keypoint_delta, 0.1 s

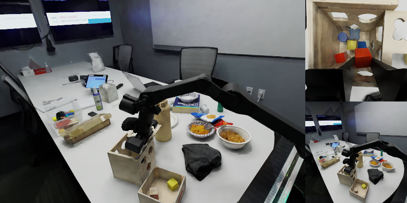R -93 449 546, -27 96 11, 37 0 93, 25. Camera 575, -4 42 91, 100 10 0

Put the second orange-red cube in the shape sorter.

R499501500495500487505500514
